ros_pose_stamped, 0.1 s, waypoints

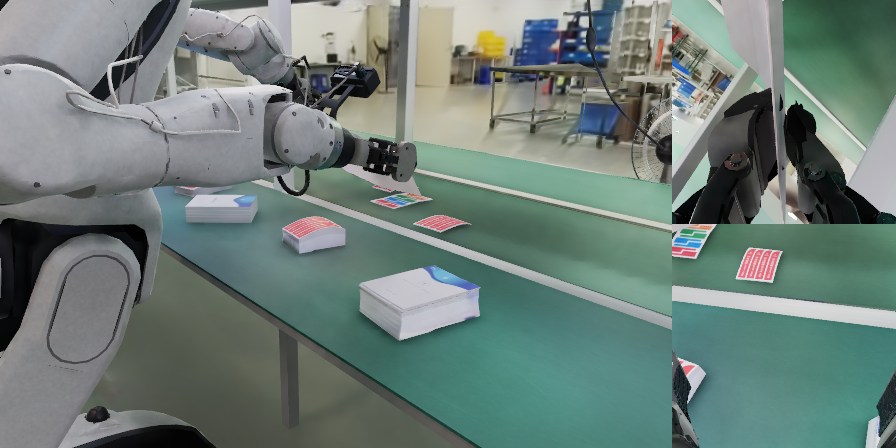R 351 -233 196, 95 17 -27, 17 -99 -1, 120. L 540 184 195, 72 8 -69, -58 62 -53, 2. Camera -267 -864 370, 60 73 -31, 77 -64 0
right_pose: {position: {x: 0.3513, y: -0.2325, z: 0.1956}, orientation: {x: -0.795, y: -0.065, z: -0.600, w: 0.056}}
right_gripper: {position: 0.1202}
left_pose: {position: {x: 0.5405, y: 0.1844, z: 0.1955}, orientation: {x: -0.416, y: 0.820, z: -0.136, w: 0.369}}
left_gripper: {position: 0.0016}

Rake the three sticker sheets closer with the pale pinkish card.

left_pose: {position: {x: 0.5071, y: 0.1950, z: 0.1965}, orientation: {x: -0.397, y: 0.818, z: -0.149, w: 0.389}}
left_gripper: {position: 0.0000}
